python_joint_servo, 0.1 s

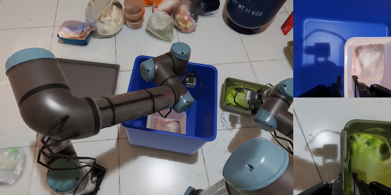R joints 70 -78 116 -139 -86 66, 565 -344 107, 21 1 -98, 98 8 21, 19. L joints 50 -74 103 -111 -100 -140, 452 37 123, -22 -3 -98, -96 -18 22, 23. Camera 7 9 1016, 43 14 -89, 33 -94 1
right.servo_j([1.222, -1.357, 2.031, -2.435, -1.493, 1.159])
right.gripper.move(0.019)
left.servo_j([0.865, -1.299, 1.803, -1.930, -1.739, -2.447])
left.gripper.move(0.023)

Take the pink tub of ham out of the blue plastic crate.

left.servo_j([0.861, -1.270, 1.849, -2.006, -1.753, -2.457])
left.gripper.move(0.022)
